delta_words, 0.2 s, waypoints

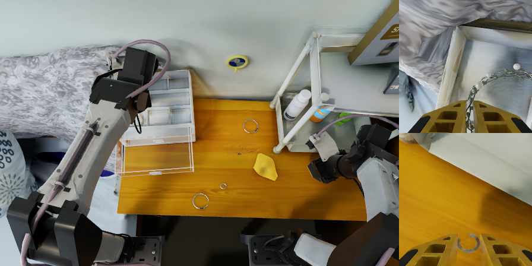R 350 753 167, -11 97 21, 89 0 45, 18. L -205 614 328, -40 79 47, 91 26 33, 4. Camera 807, 0 94 34, 100 0 0

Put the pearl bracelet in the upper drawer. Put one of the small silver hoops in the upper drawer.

R right 0 close 5 L up 5 near 1 tipaway 1 close 4
